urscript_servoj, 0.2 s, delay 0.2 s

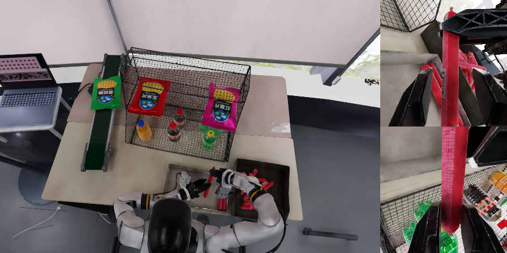R joints 58 -123 -45 -13 -37 -30 -5, 266 -139 109, 42 54 -73, -6 82 57, 16. L joints -40 32 -80 -23 -85 -20 22, 221 -115 95, 51 -85 -13, -51 -42 75, 39. Camera -10 -43 1113, 44 1 -90, 5 -100 1
servoj([1.0125, -2.1472, -0.7802, -0.2327, -0.6503, -0.5220, -0.0867]) # right
rq_move(205) # right
servoj([-0.7031, 0.5571, -1.3950, -0.3981, -1.4914, -0.3430, 0.3855]) # left
rq_move(133) # left

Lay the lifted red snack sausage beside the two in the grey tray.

rq_move(255) # right
servoj([-0.7252, 0.4869, -1.3922, -0.3036, -1.4827, -0.3426, 0.3735]) # left
rq_move(231) # left
